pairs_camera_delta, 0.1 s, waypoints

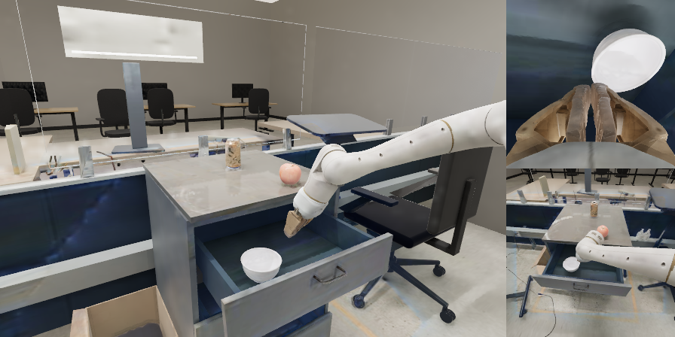R 110 201 881, -41 81 42, -69 3 -73, 0. Camera 350, 1 -96 -28

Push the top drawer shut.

position x=+3 y=-10 z=-9 rotation rx=+0.6 ry=-0.1 rz=+0.1
